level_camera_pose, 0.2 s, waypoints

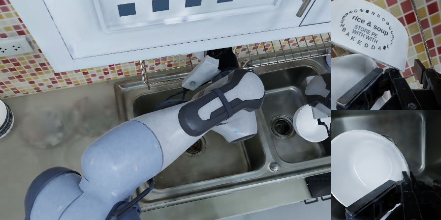R 528 1016 460, -7 97 21, -11 -22 97, 4. L 139 728 577, -16 -3 99, 38 -92 3, 30. Camera 1113, 0 92 39, 100 0 0
R632754365493597521489478597004 L535682394484497599538408503030

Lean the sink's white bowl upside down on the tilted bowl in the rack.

R632754365493597521489478597000 L537684388483505598537408511030
